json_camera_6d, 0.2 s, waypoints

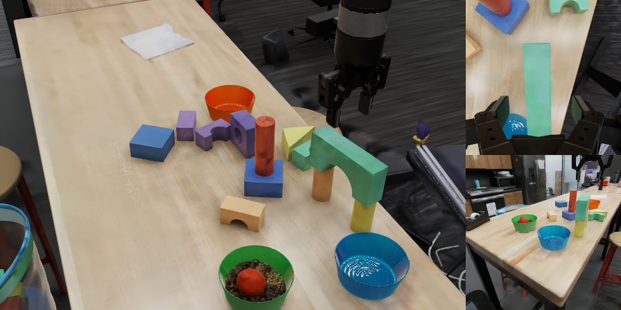R 199 -72 950, 0 80 60, 83 -34 44, 64. Camera 729, 0 -80 -60
{"arm": {"position": [0.199, -0.072, 0.950], "rotation": [-0.558, -0.497, 0.664, 0.830, -0.338, 0.444], "gripper": 0.064}}

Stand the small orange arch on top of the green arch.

{"arm": {"position": [0.196, -0.074, 0.949], "rotation": [-0.552, -0.500, 0.667, 0.834, -0.334, 0.439], "gripper": 0.064}}
